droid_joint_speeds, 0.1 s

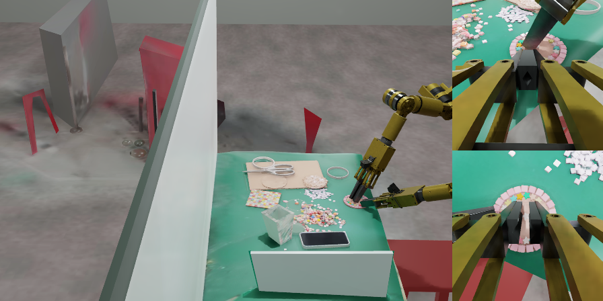R joints -43 82 75 -62 15 81 1, 647 -148 22, 40 17 -90, 40 -92 0, 8. L joints 36 95 0 -43 2 26 -75, 617 -106 23, 64 -57 -52, -67 -74 0, 0. Camera 1068 1618 1117, 3 -89 -46, -100 -3 0

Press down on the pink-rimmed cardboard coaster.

[-0.02, -0.01, -0.01, -0.07, 0.00, -0.01, 0.03, 0.96, 0.00, 0.00, 0.00, 0.00, 0.00, 0.00, 0.00, 1.00]
